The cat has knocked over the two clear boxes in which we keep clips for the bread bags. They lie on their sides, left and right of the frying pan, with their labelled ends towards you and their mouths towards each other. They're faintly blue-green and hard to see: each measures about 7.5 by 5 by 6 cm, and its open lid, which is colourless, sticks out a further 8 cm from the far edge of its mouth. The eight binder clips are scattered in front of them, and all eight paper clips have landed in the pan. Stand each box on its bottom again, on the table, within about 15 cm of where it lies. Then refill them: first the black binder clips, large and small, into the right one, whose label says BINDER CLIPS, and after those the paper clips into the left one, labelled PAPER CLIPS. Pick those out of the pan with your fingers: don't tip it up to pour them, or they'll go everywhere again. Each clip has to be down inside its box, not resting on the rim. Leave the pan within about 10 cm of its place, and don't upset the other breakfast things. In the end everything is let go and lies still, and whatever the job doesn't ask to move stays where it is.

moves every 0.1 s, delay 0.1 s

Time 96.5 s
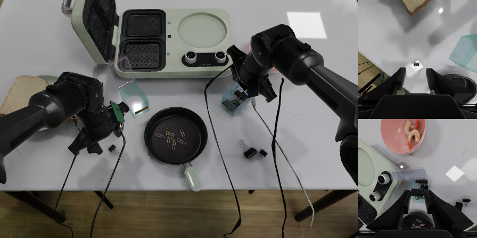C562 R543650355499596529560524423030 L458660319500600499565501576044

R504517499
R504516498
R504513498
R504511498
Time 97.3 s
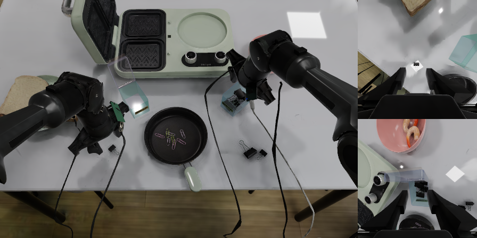C562 R543653355499596529560524423036 L458660319500600499565501576044

R503507498
R501505498
R500502499
hold
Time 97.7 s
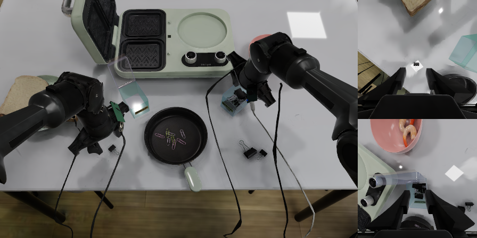C562 R544655354500596528559523422032 L458660319500600499565501576044

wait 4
R500485500500495499500
R500469499501490498500
R500471495500483496500
R499478490500480495500
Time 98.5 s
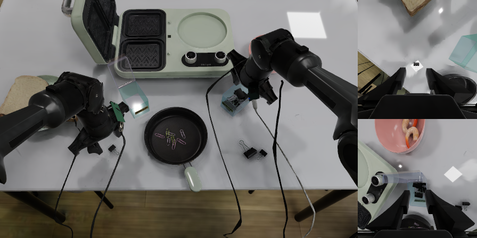C562 R544650354499596528565522427032 L458660319500600499565501576044

R499490485498478494509
R499497482497477494509
R498501479496476494505
R497502479495476494500
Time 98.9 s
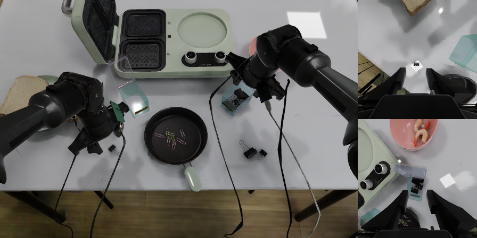C562 R545649350499597526582516445041 L458660319500600499565501576044

R496503479495476494500
R496503478495477494500
R496504477495477495500
R497504477494477495500
